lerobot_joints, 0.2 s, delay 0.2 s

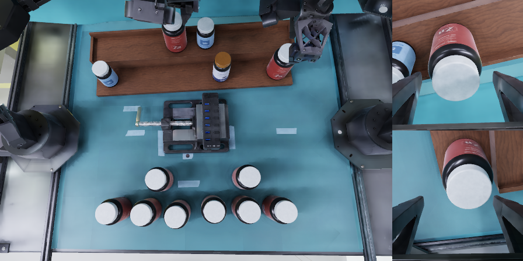R joints -37 -7 24 -1 73 -30, 191 -224 164, 1 0 -100, 99 -12 1, 65. L joints 35 23 -22 -1 90 135, 263 81 187, -1 3 -100, 19 98 3, 66. Camera -133 4 676, 22 3 -97, -1 -100 -3
{"right_j1.pos": -37.4, "right_j2.pos": -7.4, "right_j3.pos": 23.7, "right_j4.pos": -1.0, "right_j5.pos": 73.1, "right_j6.pos": -30.4, "right_grip.pos": 92, "left_j1.pos": 34.6, "left_j2.pos": 22.9, "left_j3.pos": -22.2, "left_j4.pos": -0.6, "left_j5.pos": 90.0, "left_j6.pos": 134.8, "left_grip.pos": 93}

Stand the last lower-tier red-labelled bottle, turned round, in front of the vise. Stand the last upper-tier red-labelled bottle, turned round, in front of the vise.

{"right_j1.pos": -39.9, "right_j2.pos": -5.3, "right_j3.pos": 23.8, "right_j4.pos": -0.7, "right_j5.pos": 72.1, "right_j6.pos": -34.8, "right_grip.pos": 93, "left_j1.pos": 35.8, "left_j2.pos": 24.9, "left_j3.pos": -26.2, "left_j4.pos": -0.8, "left_j5.pos": 90.9, "left_j6.pos": 133.9, "left_grip.pos": 94}
